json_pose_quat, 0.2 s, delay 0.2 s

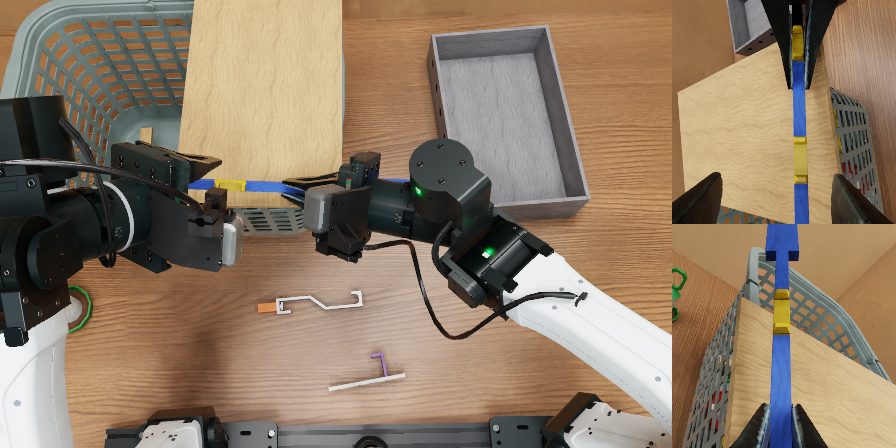R 276 100 311, 30 94 -18, 77 -13 62, 10. L 245 176 385, 50 -50 -71, -74 17 -65, 51. Camera 21 35 895, 34 3 -94, -2 -100 -4
{"right": {"position": [0.276, 0.100, 0.311], "rotation": [0.182, -0.431, -0.634, -0.616], "gripper": 0.010}, "left": {"position": [0.245, 0.176, 0.385], "rotation": [0.070, -0.522, 0.761, -0.377], "gripper": 0.051}}

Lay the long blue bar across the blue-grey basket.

{"right": {"position": [0.271, 0.102, 0.343], "rotation": [0.176, -0.399, -0.627, -0.645], "gripper": 0.000}, "left": {"position": [0.245, 0.172, 0.389], "rotation": [0.069, -0.513, 0.762, -0.389], "gripper": 0.050}}
